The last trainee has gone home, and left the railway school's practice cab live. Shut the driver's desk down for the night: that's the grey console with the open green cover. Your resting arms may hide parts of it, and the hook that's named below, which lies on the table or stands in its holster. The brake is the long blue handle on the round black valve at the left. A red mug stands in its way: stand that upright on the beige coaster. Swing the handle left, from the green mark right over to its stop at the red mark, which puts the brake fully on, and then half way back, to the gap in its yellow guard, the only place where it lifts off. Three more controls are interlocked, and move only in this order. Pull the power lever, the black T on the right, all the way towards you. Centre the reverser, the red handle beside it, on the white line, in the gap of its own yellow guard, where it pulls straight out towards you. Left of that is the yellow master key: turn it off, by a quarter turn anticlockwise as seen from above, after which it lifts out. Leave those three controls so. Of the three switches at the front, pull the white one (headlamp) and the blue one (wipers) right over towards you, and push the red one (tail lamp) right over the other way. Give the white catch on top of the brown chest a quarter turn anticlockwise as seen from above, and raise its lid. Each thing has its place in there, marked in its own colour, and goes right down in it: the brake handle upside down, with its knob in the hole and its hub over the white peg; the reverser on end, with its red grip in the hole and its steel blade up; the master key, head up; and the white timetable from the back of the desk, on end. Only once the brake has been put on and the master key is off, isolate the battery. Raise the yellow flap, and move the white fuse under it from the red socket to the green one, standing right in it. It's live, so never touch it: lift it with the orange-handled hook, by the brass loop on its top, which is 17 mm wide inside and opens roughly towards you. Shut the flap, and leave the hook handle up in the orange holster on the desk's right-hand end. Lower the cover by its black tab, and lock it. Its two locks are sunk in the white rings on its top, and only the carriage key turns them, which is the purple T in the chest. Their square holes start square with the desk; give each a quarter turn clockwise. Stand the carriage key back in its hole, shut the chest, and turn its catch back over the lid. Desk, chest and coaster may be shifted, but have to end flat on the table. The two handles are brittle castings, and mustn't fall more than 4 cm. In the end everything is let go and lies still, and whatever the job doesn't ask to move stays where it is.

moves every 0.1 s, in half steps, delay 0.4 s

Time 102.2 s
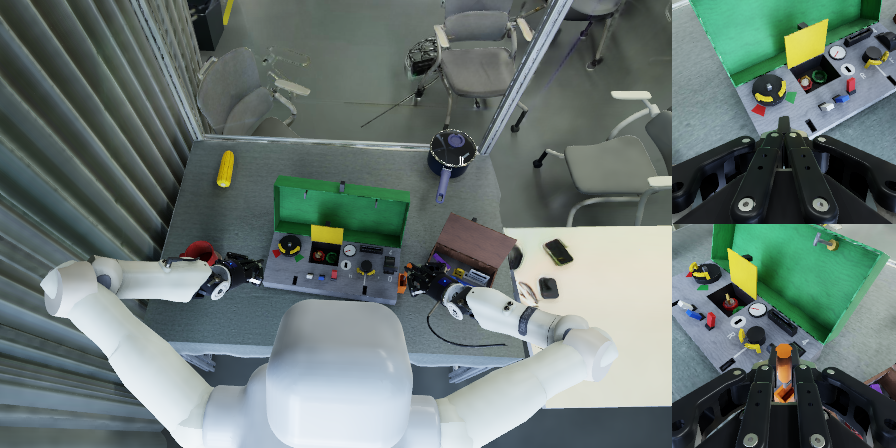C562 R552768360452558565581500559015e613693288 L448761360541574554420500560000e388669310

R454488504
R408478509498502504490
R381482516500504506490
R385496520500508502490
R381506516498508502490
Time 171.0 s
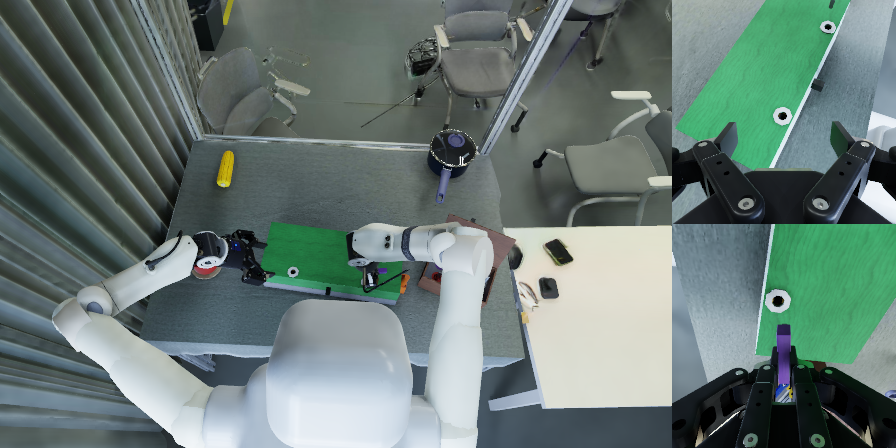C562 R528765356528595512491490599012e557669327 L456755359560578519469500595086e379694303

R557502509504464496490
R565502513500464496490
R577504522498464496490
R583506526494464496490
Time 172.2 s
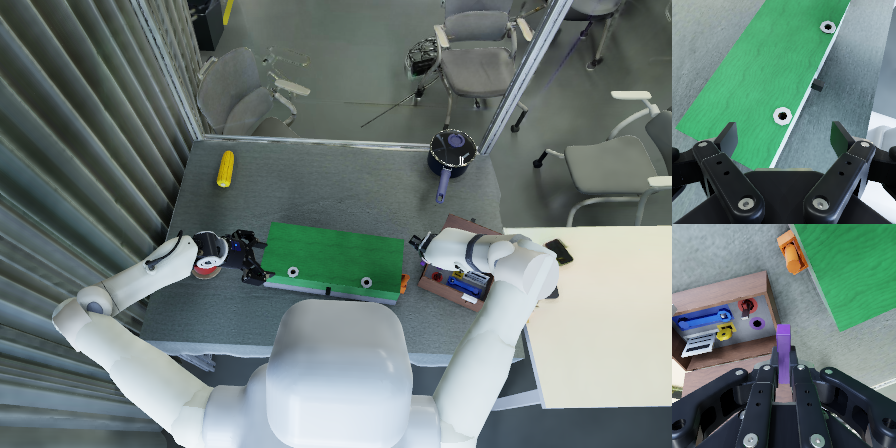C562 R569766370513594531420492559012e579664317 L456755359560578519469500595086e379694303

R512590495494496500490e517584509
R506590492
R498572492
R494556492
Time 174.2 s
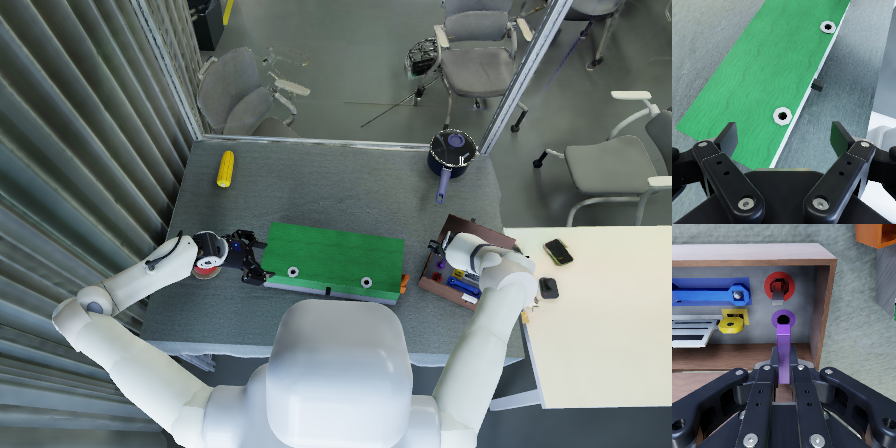C562 R586789377511596525410499544012e582687320 L456755359560578519469500595086e379694303

R498514502
R498510502
R498510504
R498512504
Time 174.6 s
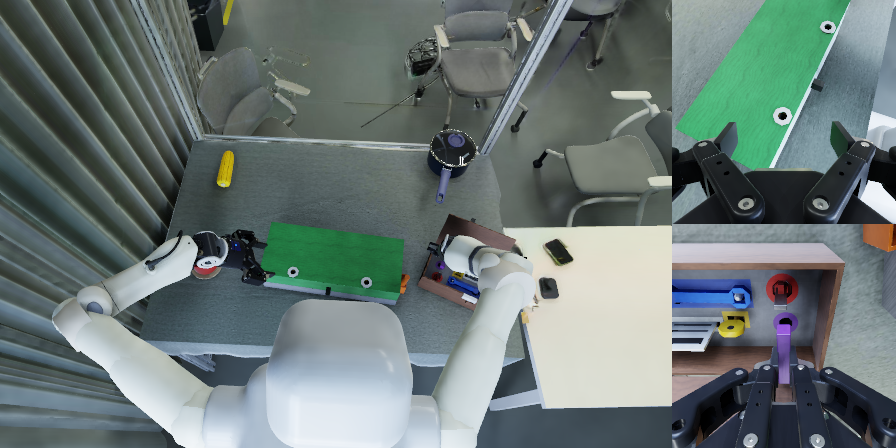C562 R586792377513596526410500544012e582688321 L456755359560578519469500595086e379694303

R498512502
R498512502
R498512502e504516496
R498510502e504516496
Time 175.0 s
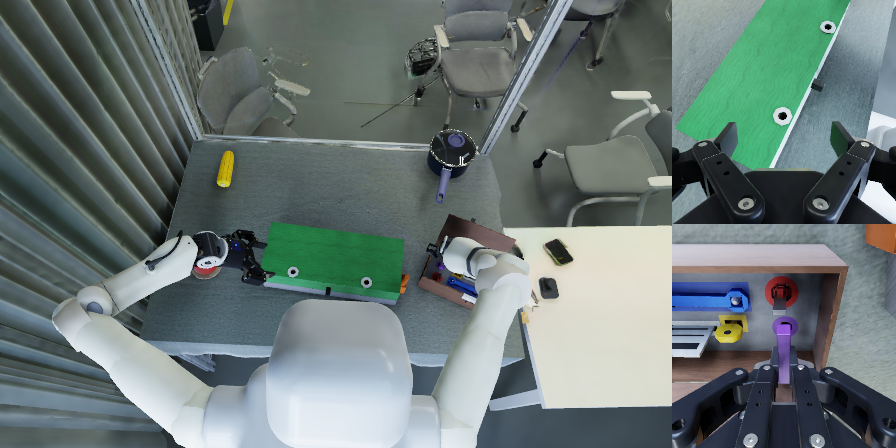C562 R586794377513596526410500544012e581691321 L456755359560578519469500595086e379694303

R502512500
R502514500
R500512500
R498506502
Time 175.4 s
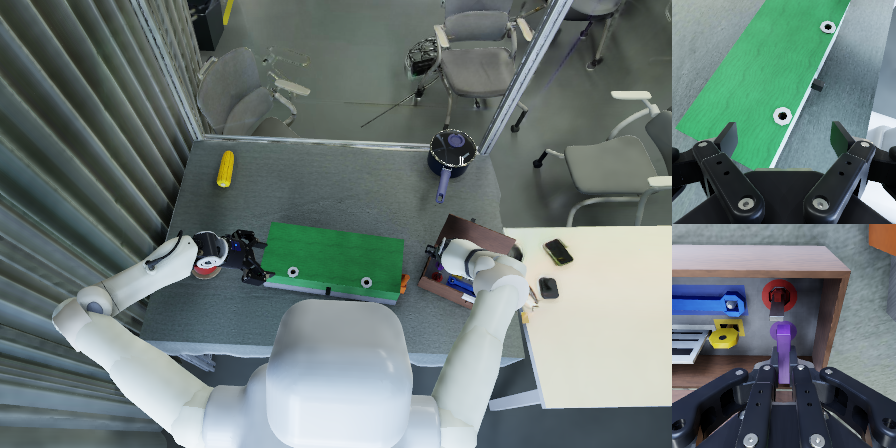C562 R585797377513596526410500543012e581693321 L456755359560578519469500595086e379694303

R500500500
R500500500
hold
hold
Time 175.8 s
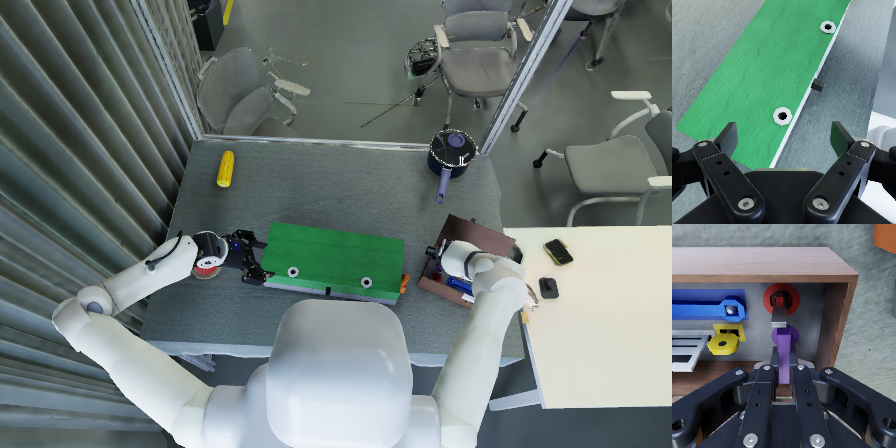C562 R586799377513596526410500544012e581695321 L456755359560578519469500595086e379694303

R500500500500500500514
R500500500500500500511
R500500500500500500509
hold
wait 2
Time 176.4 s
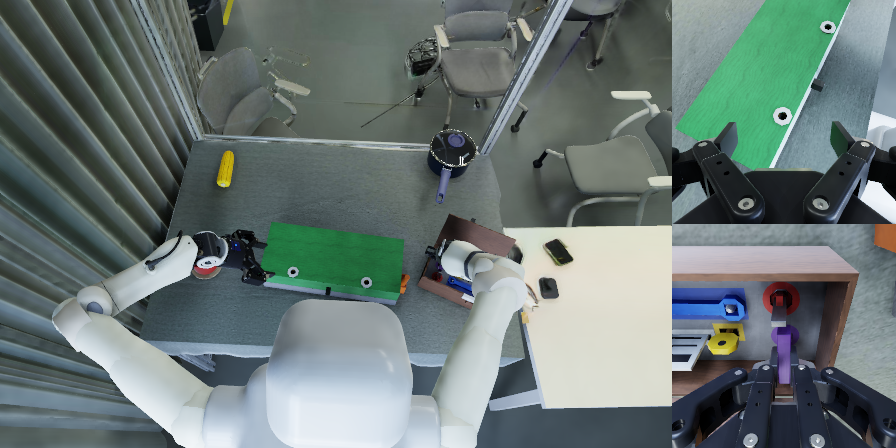C562 R586799377513596526410500544017e581695321 L456755359560578519469500595086e379694303

R500458500
R500414500
R513388513508502498479
R523390517514500495479
R535394520518500493489
R539396522520500491500
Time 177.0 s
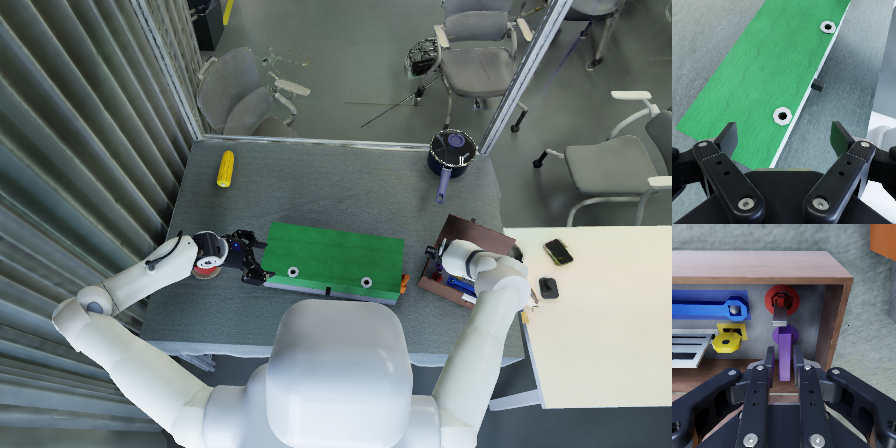C562 R586794376513596525410500544022e583691320 L456755359560578519469500595086e379694303

R550406531520500491500
R556416539518500493500
R565444551512502497500
R567468558508502498500
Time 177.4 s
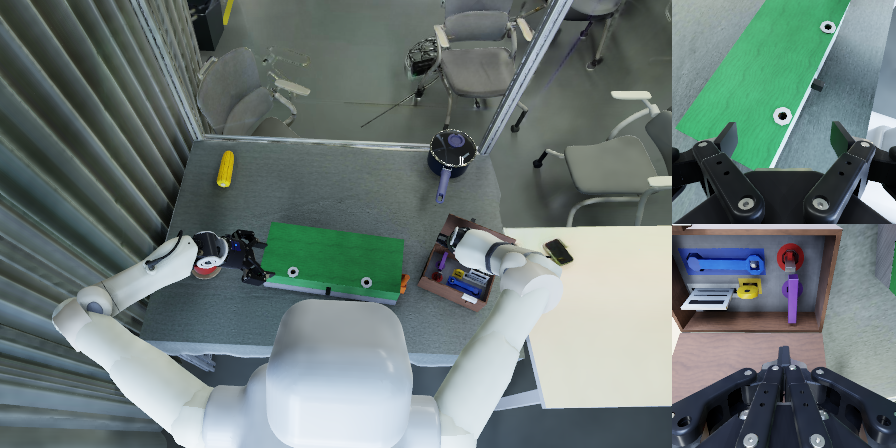C562 R591773379516593533410500544000e588676315 L456755359560578519469500595086e379694303

R561490551
R549500545
R538502536
R530502528e495540512
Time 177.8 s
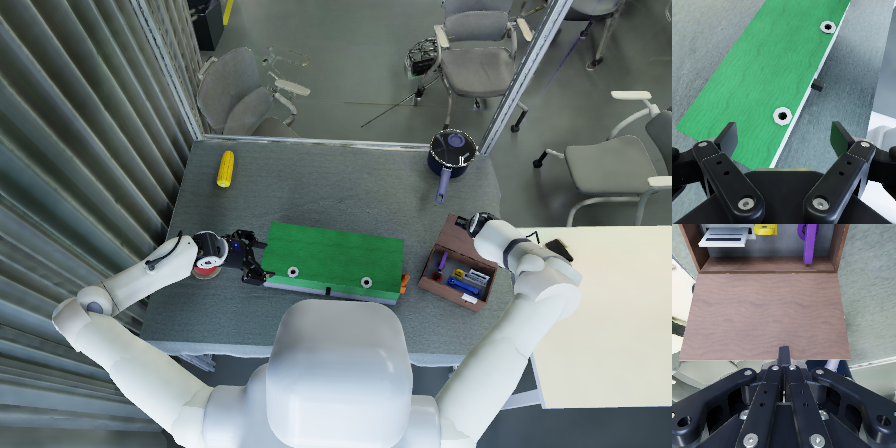C562 R602759388519588543410498544000e591670312 L456755359560578519469500595086e379694303

R515502513e500526504
R504504504
R502500500
hold
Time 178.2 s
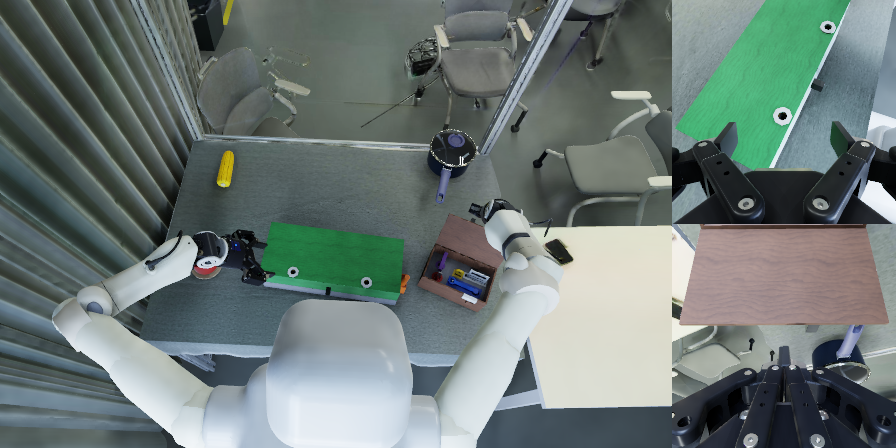C562 R612758396520588543410499544000e588677316 L456755359560578519469500595086e379694303

hold
hold
R500524506
R501550510
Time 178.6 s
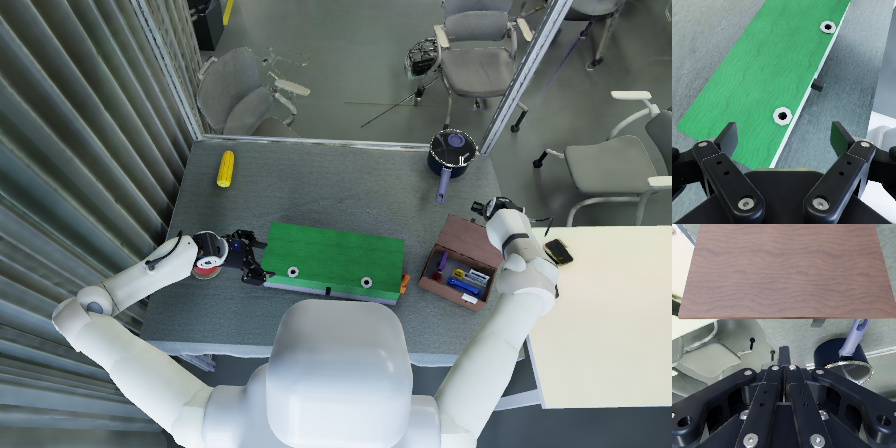C562 R613758397520588543410499544000e588681316 L456755359560578519469500595086e379694303

R496556506
R496544502
R491518490
R485500477
R477482451
R470474431
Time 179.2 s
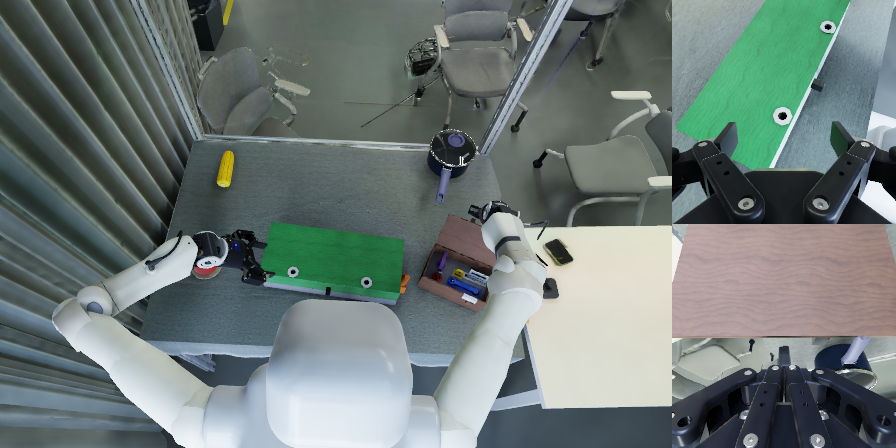C562 R613766399520588543410499544000e587686318 L456755359560578519469500595086e379694303

R464484420
R462492418
R460512418
R462524420
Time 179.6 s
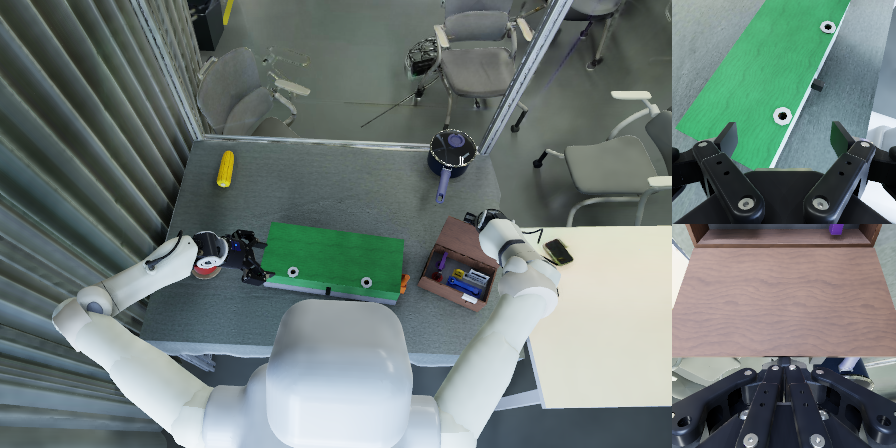C562 R609766391521588543410500544000e591681314 L456755359560578519469500595086e379694303

R466542426
R468552432
R473568441
R477578449e493536518
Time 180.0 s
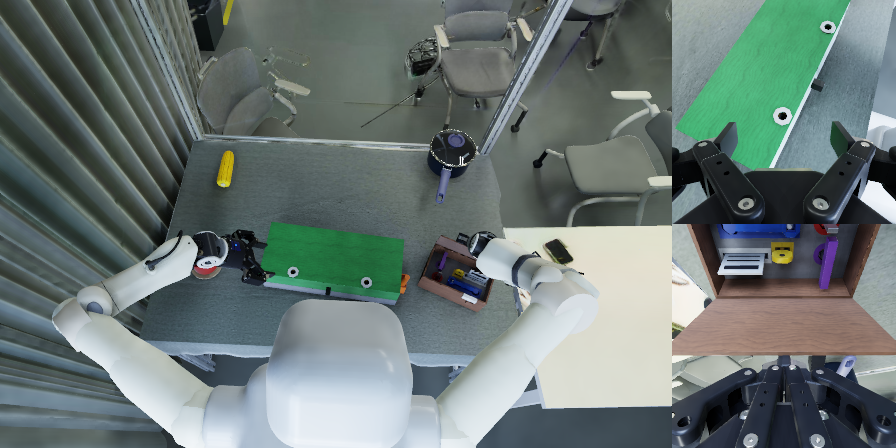C562 R601767375521587544410499544000e598673306 L456755359560578519469500595086e379694303

R484574463e485536525
R489566475
R497550486
R498540492
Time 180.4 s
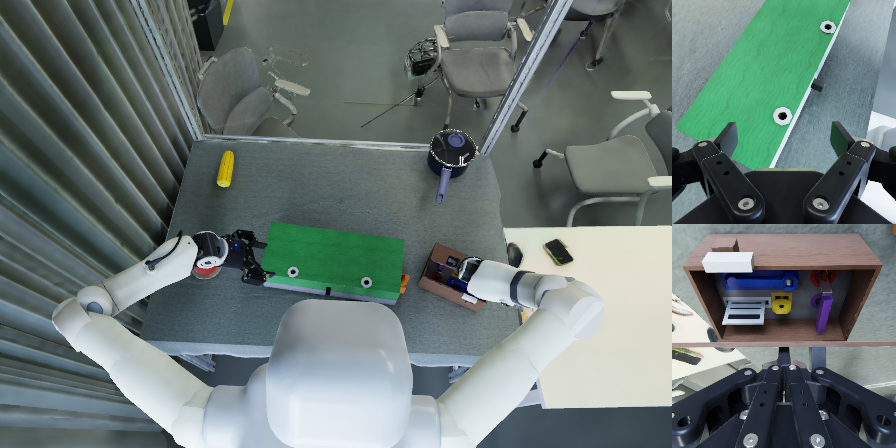C562 R595778363521587544410499544000e601677304 L456755359560578519469500595086e379694303

R498526498
R498518498
R500508500
hold
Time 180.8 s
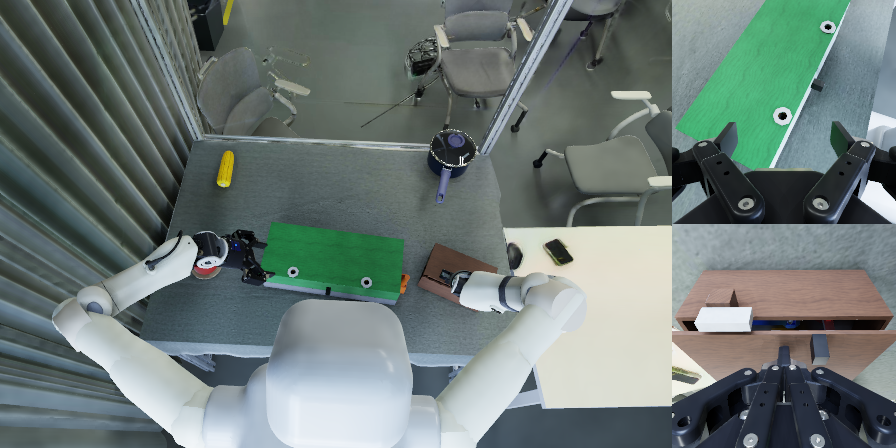C562 R593789359520588543410499544000e599683307 L456755359560578519469500595086e379694303

R497486486492500504500
R495470474488500507500
R497468476492500502500
R495480478
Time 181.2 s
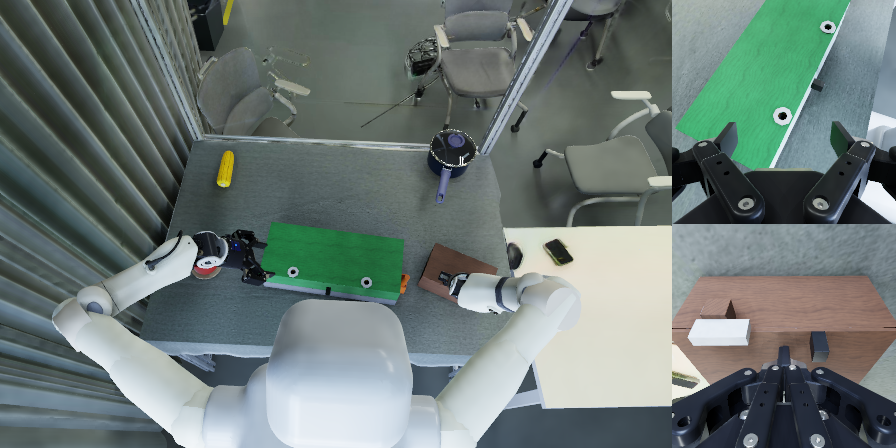C562 R593792359520588543410499544000e598685308 L456755359560578519469500595086e379694303

R488494465
R483500451
R483502451
R488502461
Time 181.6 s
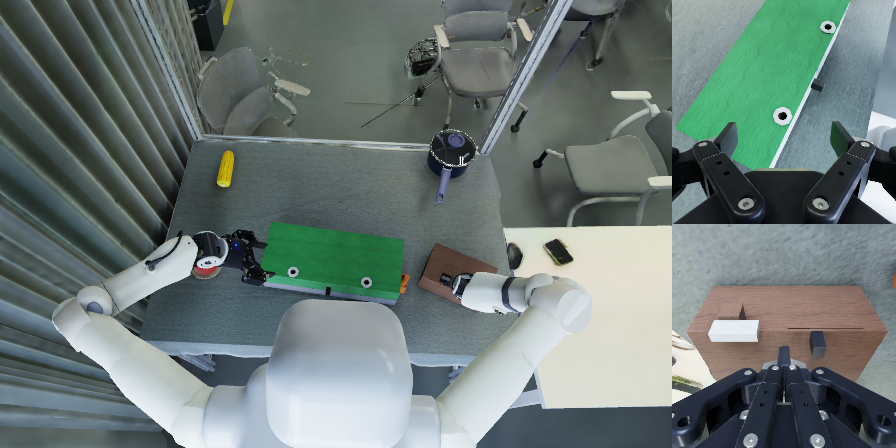C562 R592788354518591538410499544000e600681306 L456755359560578519469500595086e379694303

R495500480
R500500492e496494504
Re494494506
hold
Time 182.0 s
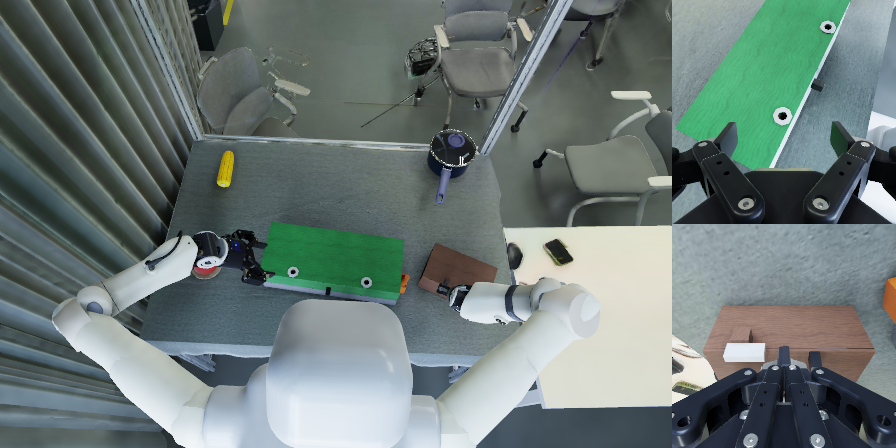C562 R589787345518591538410499544000e602680303 L456755359560578519469500595086e379694303

hold
hold
R518508491
R537518482
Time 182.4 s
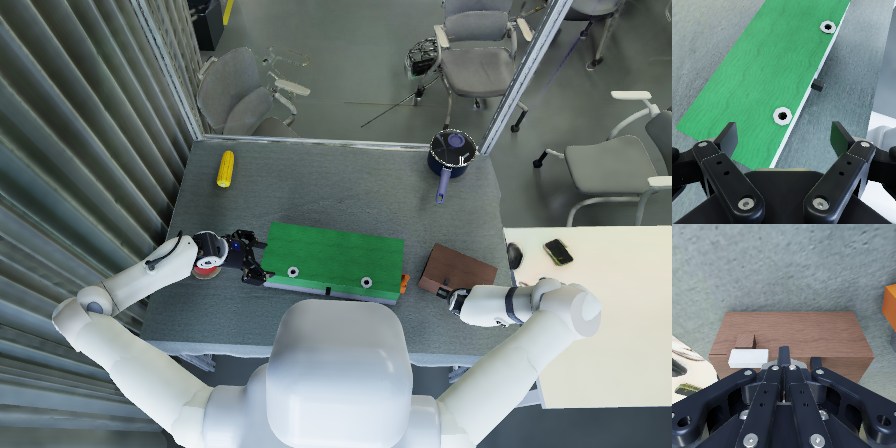C562 R589787344518591538410500544000e603680303 L456755359560578519469500595086e379694303

R539516486
R526510497
R519504519
R522504529e502508498
R520500535e502508498
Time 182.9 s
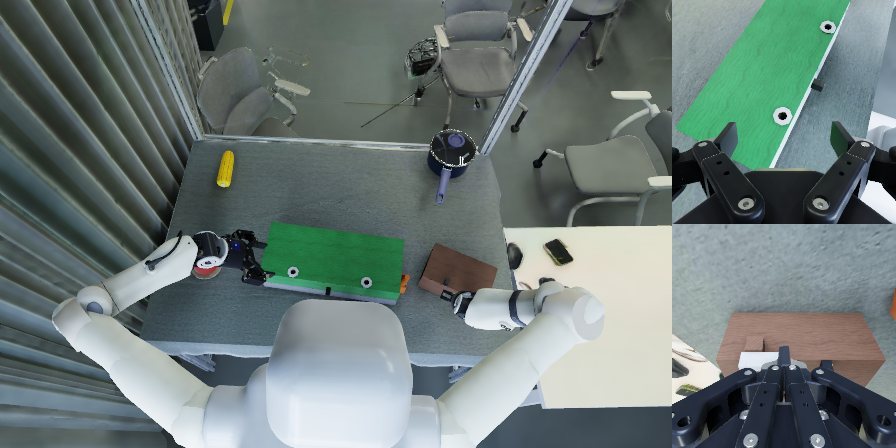C562 R592789342518591538410499543000e604680302 L456755359560578519469500595086e379694303

R524502529
R523502523
R521502517
R512500507
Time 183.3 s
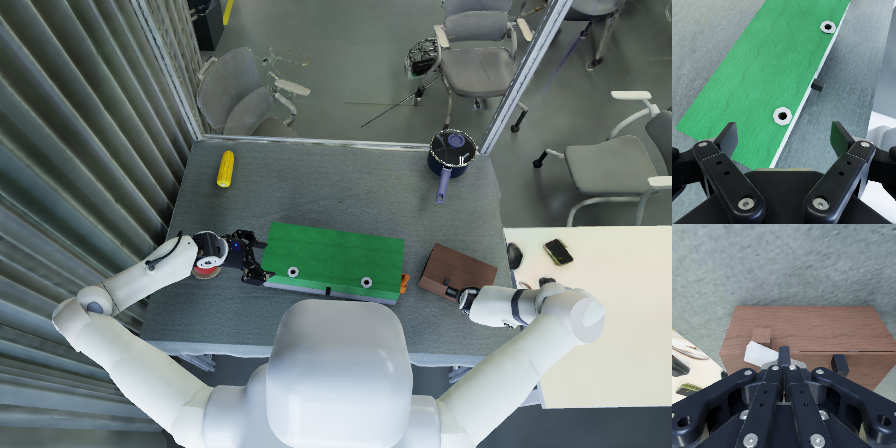C562 R596790346517591538410499543000e604681301 L456755359560578519469500595086e379694303

R506502502
R494470506498500500540
R485438515498500500540
R480420533502502500540
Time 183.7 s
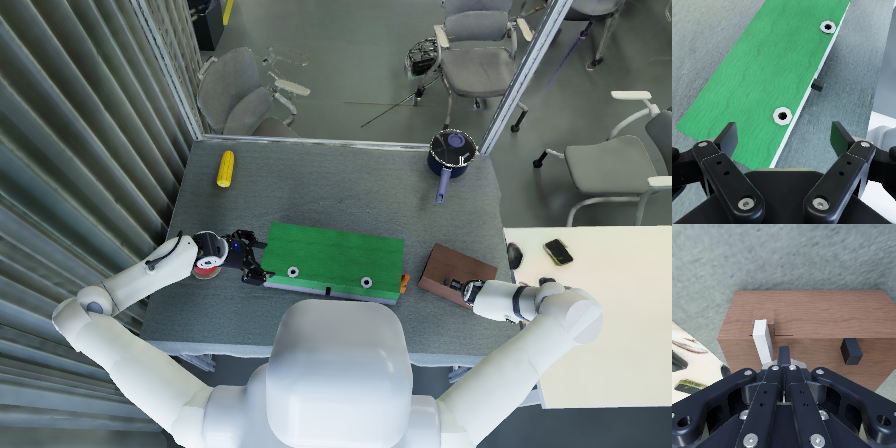C562 R600790350518591538410499544000e604681302 L456755359560578519469500595086e379694303

R478418543502500502540
R478424545502498502529
R480430543502500500516
R484446533
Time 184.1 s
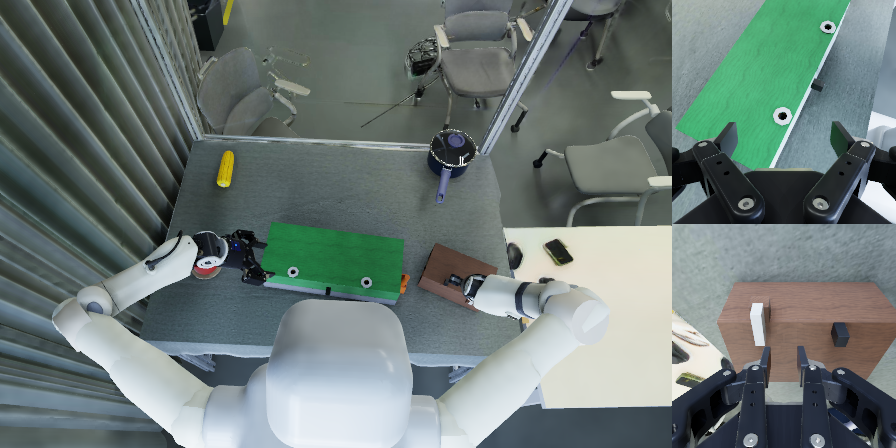C562 R598782352518591537410500544035e604677301 L456755359560578519469500595086e379694303

R490456529
R497478514
R498492506
hold
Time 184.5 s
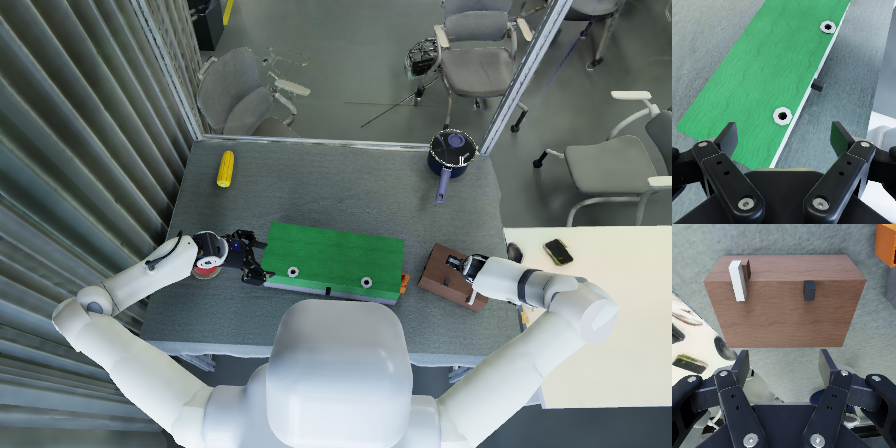C562 R594768360517592537410499544070e602668301 L456755359560578519469500595086e379694303

hold
hold
hold
hold
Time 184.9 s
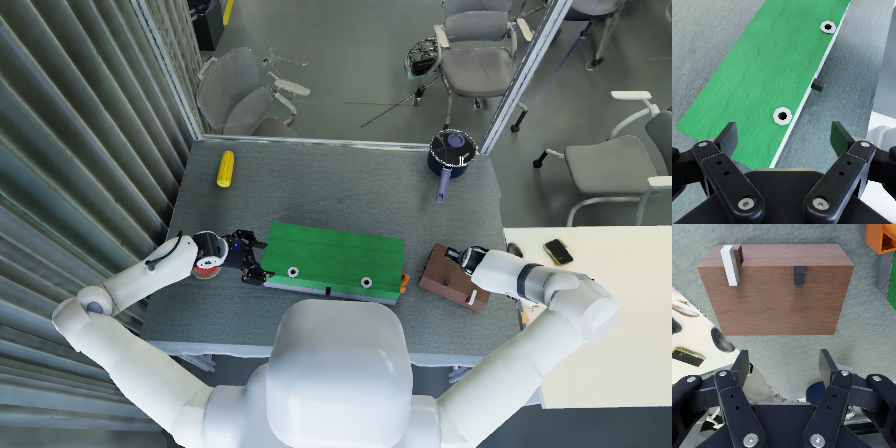C562 R592764362517591537410499544070e600666301 L456755359560578519469500595086e379694303

hold
hold
hold
hold
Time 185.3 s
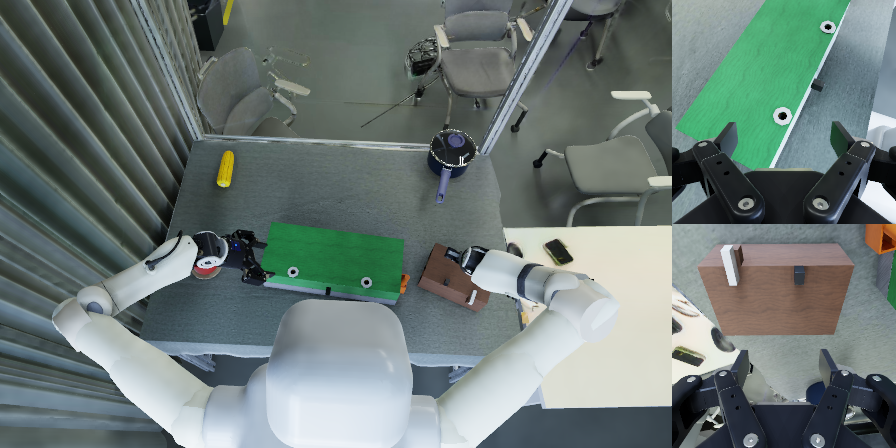C562 R592764362517591537410499544070e600666301 L456755359560578519469500595086e379694303

hold
hold
hold
hold
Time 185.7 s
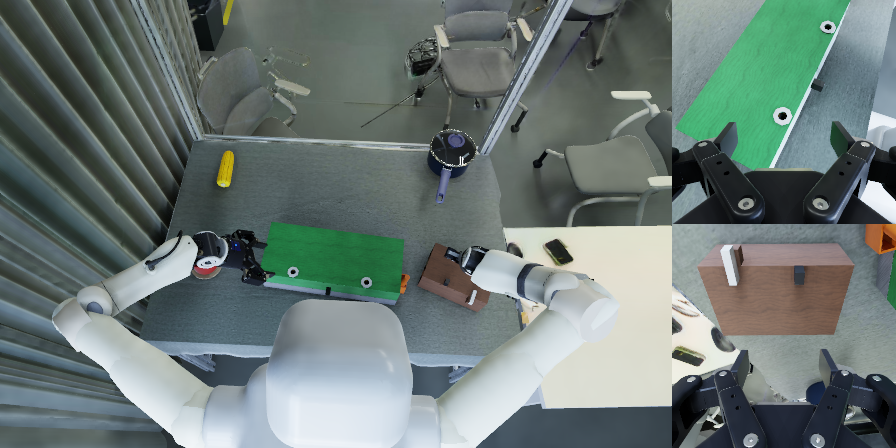C562 R592764362517591537410499544070e600666301 L456755359560578519469500595086e379694303

done
